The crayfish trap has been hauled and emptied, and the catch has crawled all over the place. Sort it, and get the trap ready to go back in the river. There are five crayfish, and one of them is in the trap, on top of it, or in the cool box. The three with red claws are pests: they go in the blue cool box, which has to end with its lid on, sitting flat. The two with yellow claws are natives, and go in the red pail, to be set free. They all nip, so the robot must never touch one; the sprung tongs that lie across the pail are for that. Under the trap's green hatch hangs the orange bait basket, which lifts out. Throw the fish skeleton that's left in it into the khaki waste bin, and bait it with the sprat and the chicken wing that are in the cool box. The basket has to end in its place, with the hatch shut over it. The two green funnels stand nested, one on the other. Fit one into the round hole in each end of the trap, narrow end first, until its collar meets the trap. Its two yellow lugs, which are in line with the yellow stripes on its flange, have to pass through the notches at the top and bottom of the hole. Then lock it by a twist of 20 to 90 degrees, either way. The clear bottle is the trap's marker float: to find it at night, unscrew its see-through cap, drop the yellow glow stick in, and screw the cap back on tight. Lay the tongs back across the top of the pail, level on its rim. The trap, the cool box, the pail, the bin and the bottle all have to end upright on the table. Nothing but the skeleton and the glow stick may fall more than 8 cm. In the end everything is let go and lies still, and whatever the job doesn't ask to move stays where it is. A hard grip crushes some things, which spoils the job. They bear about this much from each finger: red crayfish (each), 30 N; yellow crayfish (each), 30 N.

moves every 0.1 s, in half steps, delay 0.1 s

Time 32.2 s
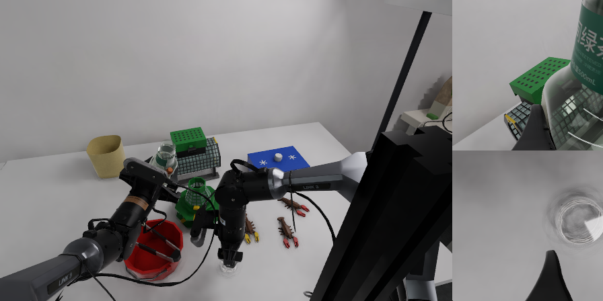C537 R501648337500600500512500599059 L459602370518507598591538481060

R496524501
R489546502
R489560504
R493562503
R500556500
R502550500
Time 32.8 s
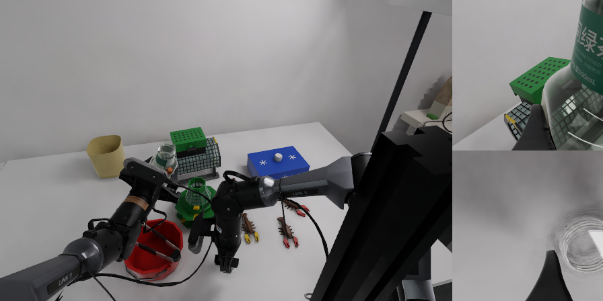C537 R499656337500600500512500599059 L459602370518507598591538481060

R504532499
R504518499
R504508499
R504506499
R506506499500500500460
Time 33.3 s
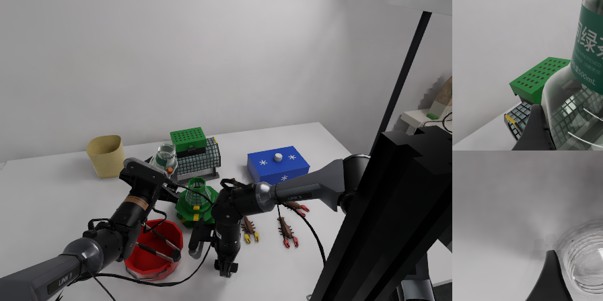C537 R499661337500600501512499599059 L459602370518507598591538481060

R506506499500500500460
R504504499500500500460
R502500500500500500461
R502500500500500500461
R502500500500500500461
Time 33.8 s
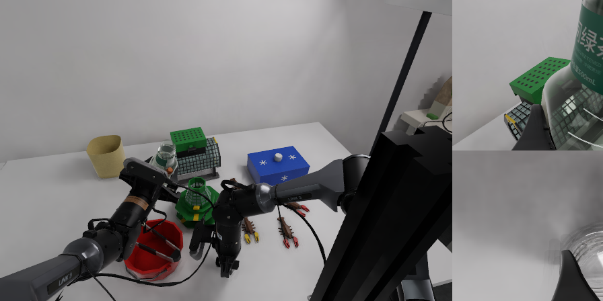C537 R499661337500600500512499599040 L459602370518507598591538481060

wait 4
R502470500 L492504488504494509490
R502440498 L485506474506486518490
R511404505506492501490 L470520459505478532490
R520378513511482505490 L460532448502472537490
R536370524521468507490 L461544471497472540490
R548372531529456508490 L467552499493474539490
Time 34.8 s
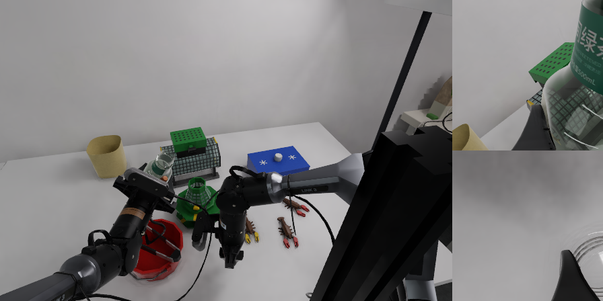C537 R502648338499600504507496600040 L455605364506506600584553491060

R530380539528450514490 L487548532495482530490
R511388543524446520490 L503546552495490521490
R475392548519446527490 L513532552497498512490
R451390555515448534490 L514522546500500508490
R438382558518450539490 L510514527
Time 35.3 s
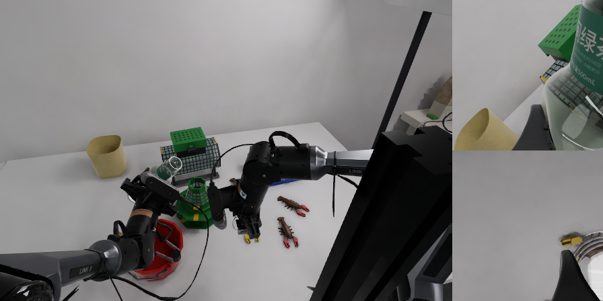C537 R504627347484597517475479594040 L453613370496510599575566496060

R434378557519452543490 L508508512
R440370558525454542490 L507504504
R446366558530456541490 L505504503
R447366556535456538490 L505504503
R446368551537458537490 L506504501
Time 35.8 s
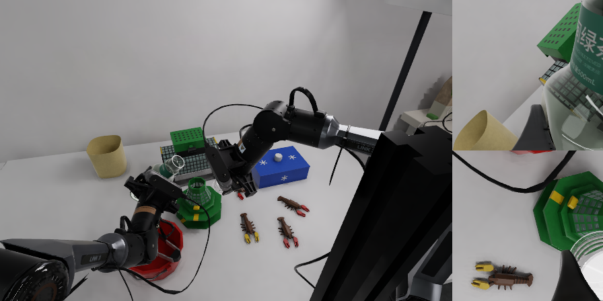C537 R493606359455587520454458578040 L453614373496510599574567497060

R425402535532462532490 L506502501
R405442520523466526490
R408478506513474517490
R421492497508480512490
R450490493504488509490
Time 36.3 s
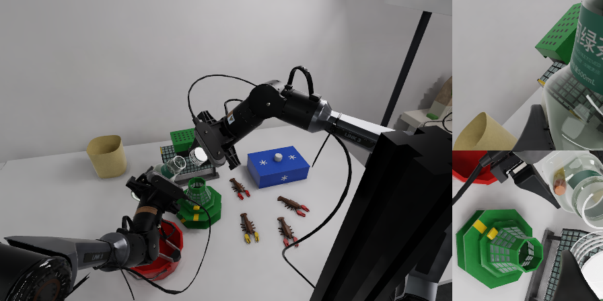C537 R479593366437575522446438557040 L454614373496510599573568496060

R471486494501494506490
R483482494501496506490
R487484495501498506490
R491486494
R491488494
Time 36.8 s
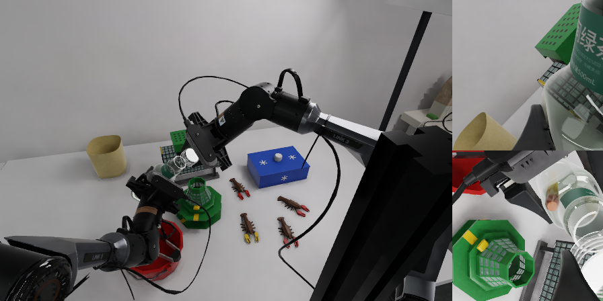C537 R475593366435573521446436555040 L454614373496510599573568496060

R493488496
R493490496
R496494499
hold
hold
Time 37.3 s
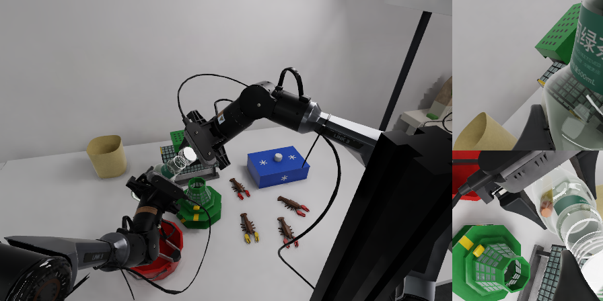C537 R474591365434572520447435554040 L454614373496510599573568496060

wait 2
R491512502
R481522502
R477526503
R479524503
R482522506
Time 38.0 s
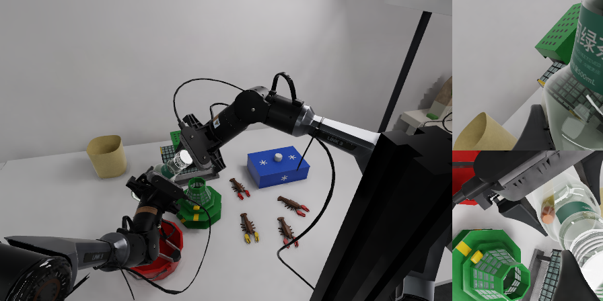C537 R471594365433572520446435554040 L454614373496510599573568496060

R482518506
R489512506
R495506505
hold
hold
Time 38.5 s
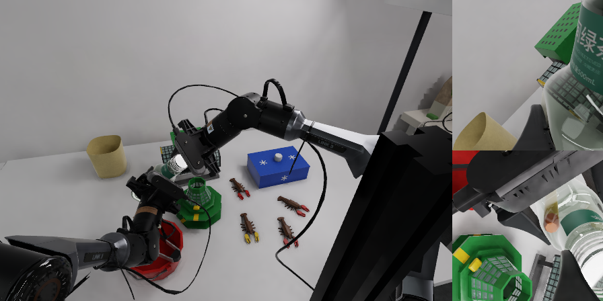C537 R468597366433572520446435554040 L454614373496510599573568496060

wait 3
R502500502480522506490
R502500502459542511490
R500502502443558516490
R498504502438564519490
R498504502436566519490
R497508503436566519490
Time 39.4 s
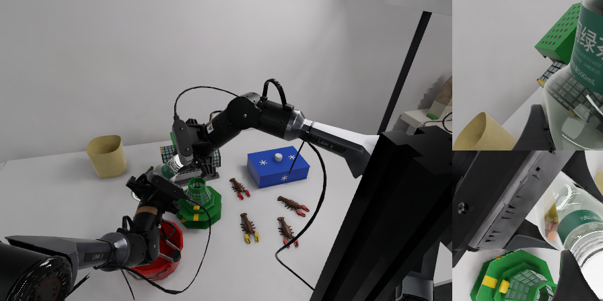C537 R468597366433572520474452584040 L454614373496510599573568496060

R495510503436566519490
R495510503435566518490
R494510501435566518490
R494510501435564518490
R496510499437564517490
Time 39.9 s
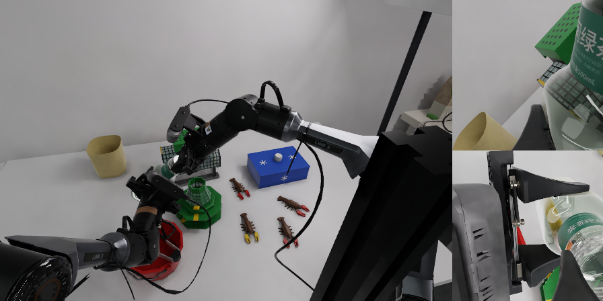C537 R467599367434572520522493597040 L454614373496510599573568496060

R496510499437564517490
R496510499435564518490
R495510497435564518490
R495510497435564518490
R495510497435566518490
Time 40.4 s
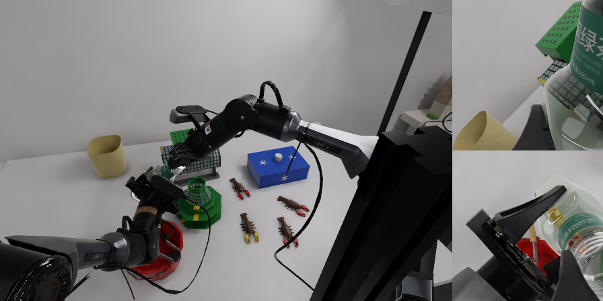C537 R468599367434572520561536571040 L454615373496510599573568496060

R495510497435566518490
R493512496433566518490
R493510496432568520490
R493508496432568520490
R500500500500500500490
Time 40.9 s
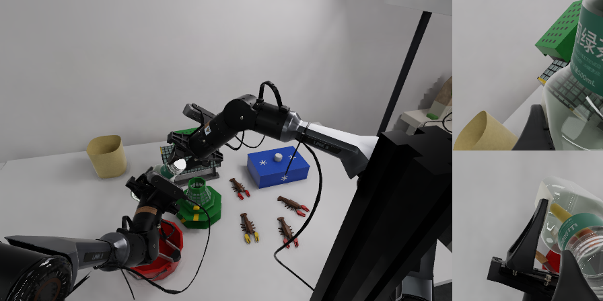C537 R468600367435573520576561522040 L454615373496511599573568496060

R500500500500500500490 L500492500
L500490500
L500494500
L502496500
L500496500
L500496500
R500502500500500500514
R500502500500498500506
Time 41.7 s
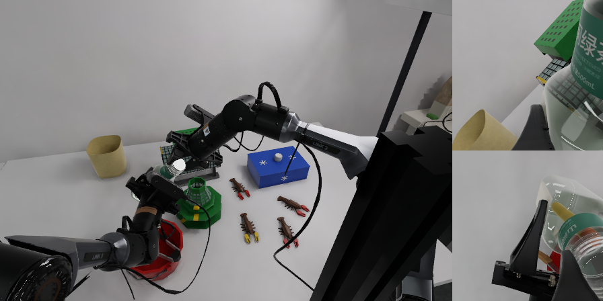C537 R468600366435574520576562518040 L454615373496511599573568496060

hold
R500504498 L496506499
R502504498 L496510499
R504504501 L496510499
L496510499
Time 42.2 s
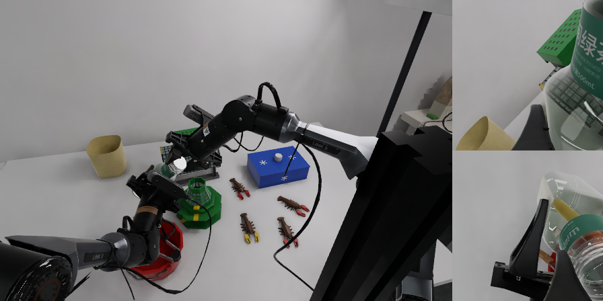C537 R467600366435573520576562519046 L454613373497508600573568497060

R506496499500500500516 L496508499
R511490498500502500516 L496506499
R531466490500502500509 L496504499
R551440485 L496502501
R547442484503502507500 L483502513499498485490
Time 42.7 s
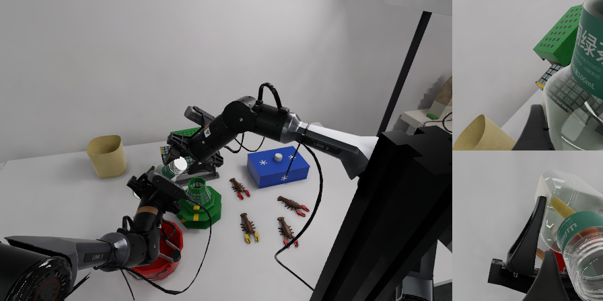C537 R469600365435574519576562519061 L455614373497509600573568496060

R534456485506502511500 L472504526498500471490
R518480492504502509500 L453508539496498452490
R507486497503500507500 L443518547492500443490
R502484498 L427528543487496438490
R503484497 L416536539486494435490
